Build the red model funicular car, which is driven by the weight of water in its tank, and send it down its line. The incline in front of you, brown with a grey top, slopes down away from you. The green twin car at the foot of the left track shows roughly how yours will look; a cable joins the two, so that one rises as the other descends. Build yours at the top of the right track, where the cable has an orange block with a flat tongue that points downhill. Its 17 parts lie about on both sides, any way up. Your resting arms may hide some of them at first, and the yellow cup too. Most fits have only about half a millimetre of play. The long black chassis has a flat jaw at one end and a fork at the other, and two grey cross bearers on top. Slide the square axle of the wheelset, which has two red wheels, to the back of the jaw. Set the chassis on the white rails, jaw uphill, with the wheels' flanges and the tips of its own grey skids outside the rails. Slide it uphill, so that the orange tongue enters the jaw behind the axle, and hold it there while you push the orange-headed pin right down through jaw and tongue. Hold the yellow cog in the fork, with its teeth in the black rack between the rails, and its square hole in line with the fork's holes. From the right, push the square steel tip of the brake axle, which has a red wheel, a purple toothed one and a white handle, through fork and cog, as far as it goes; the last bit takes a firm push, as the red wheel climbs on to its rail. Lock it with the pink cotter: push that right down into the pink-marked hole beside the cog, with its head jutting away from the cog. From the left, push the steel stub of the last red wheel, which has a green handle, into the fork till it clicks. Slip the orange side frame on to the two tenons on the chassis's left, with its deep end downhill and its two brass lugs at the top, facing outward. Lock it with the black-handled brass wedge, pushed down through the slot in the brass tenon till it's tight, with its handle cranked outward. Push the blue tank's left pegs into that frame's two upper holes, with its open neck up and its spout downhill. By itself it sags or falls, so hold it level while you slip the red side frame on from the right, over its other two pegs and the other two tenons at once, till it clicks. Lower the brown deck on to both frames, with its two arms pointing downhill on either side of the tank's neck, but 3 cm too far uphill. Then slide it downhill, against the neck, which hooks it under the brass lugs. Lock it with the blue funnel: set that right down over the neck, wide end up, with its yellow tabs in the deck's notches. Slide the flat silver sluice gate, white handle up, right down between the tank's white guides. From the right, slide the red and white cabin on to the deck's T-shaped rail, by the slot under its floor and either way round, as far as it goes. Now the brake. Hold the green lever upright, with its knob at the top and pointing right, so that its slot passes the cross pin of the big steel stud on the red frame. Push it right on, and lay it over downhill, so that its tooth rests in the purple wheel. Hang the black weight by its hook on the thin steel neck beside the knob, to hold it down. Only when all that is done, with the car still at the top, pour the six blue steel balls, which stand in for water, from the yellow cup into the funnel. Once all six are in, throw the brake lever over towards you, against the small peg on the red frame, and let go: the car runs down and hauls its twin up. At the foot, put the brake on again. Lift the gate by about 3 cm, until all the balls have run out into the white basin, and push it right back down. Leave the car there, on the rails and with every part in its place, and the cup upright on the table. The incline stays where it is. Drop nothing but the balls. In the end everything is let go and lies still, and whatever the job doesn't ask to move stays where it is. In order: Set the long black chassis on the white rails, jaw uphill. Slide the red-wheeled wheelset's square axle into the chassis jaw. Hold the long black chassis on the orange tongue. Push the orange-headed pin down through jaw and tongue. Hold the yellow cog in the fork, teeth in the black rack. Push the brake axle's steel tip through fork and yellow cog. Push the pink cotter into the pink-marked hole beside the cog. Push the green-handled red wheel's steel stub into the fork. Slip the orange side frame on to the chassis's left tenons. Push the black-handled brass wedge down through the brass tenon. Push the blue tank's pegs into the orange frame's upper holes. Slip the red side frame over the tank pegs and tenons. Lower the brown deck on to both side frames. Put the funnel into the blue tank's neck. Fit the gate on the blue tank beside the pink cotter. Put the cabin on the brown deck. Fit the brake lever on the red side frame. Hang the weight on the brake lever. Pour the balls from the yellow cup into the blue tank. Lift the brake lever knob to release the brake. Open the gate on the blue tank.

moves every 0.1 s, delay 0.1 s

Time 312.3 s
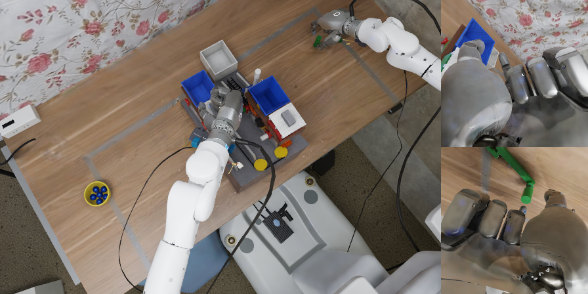C575 R587790426500600499522499402040e666714329 L489728345437539567569491571029e474691205

R505499508
R504498507
R502496506
R501496506
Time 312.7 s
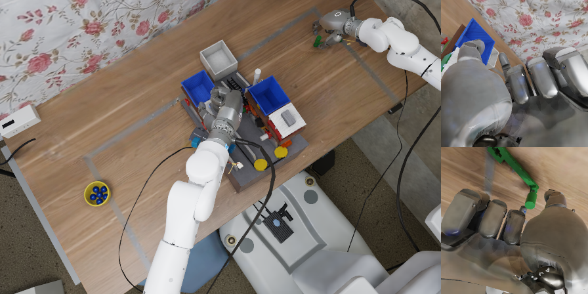C575 R588790426500600499522499402040e666714329 L489728345437539567569491571029e474691205

R502496506
R502496505
R502497504
R502498503
R501498502
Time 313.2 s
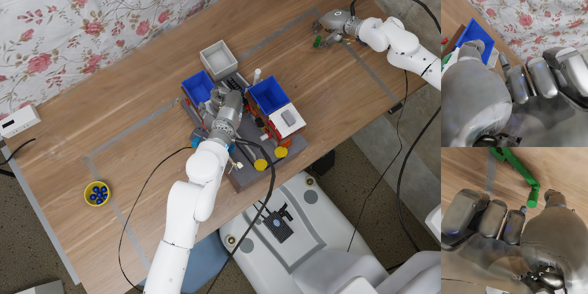C575 R588790427500600500522500402040e666714329 L489728345437539567569491571029e474691205

R501499502
hold
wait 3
R500513500
R500525500
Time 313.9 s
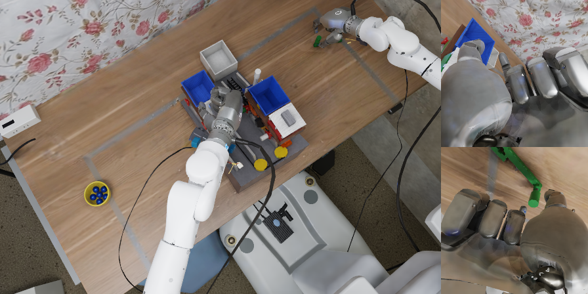C575 R588790428500600502521502402040e665714329 L489728345437539567569491571029e474691205

R499528497
R499523497
R499513500
R499509499
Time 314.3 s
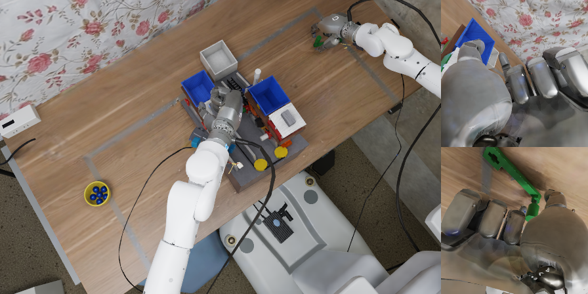C575 R588799428500600501521501402040e662717329 L489728345437539567569491571029e474691205

R499507498
R498507498
R497506498500500500485
R496504498500500500485
